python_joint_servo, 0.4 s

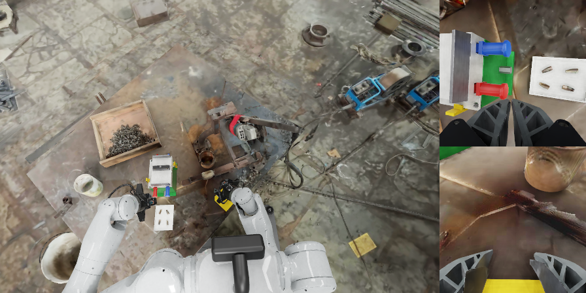R joints -105 -94 72 -109 -37 45 40, 361 27 14, 48 46 -75, 69 -72 0, 46. L joints 153 -26 -144 -131 5 18 -67, 282 338 165, 30 -18 -94, -95 -6 -30, 1. Camera 51 39 1213, 41 -2 -91, -5 -100 -1
right.servo_j([-1.826, -1.641, 1.255, -1.906, -0.645, 0.786, 0.702])
right.gripper.move(0.046)
left.servo_j([2.665, -0.446, -2.515, -2.280, 0.083, 0.306, -1.174])
left.gripper.move(0.001)

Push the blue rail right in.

right.gripper.move(0.045)
left.servo_j([2.654, -0.389, -2.417, -2.231, 0.067, 0.310, -1.067])
left.gripper.move(0.002)
